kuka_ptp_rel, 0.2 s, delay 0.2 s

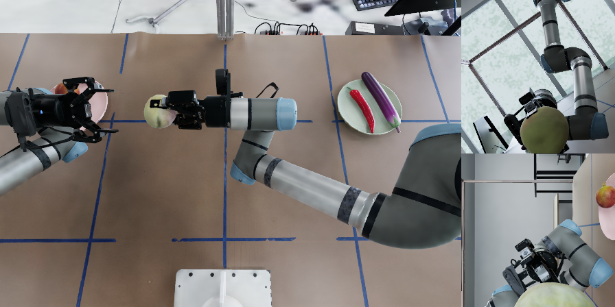R joints 32 -28 40 36 111 112, 484 147 276, 2 100 -1, 0 -1 -100, 66. L joints -51 -122 -54 -242 -122 -5, 486 244 280, -2 -100 0, -82 1 -57, 87. Camera 182 -15 799, 35 -1 -94, -2 -100 1

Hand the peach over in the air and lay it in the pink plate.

R: PTP_REL {A1 0.16, A2 0.21, A3 -0.31, A4 0.14, A5 0.04, A6 0.11}
R: GRIP(26.0)
L: GRIP(87.6)
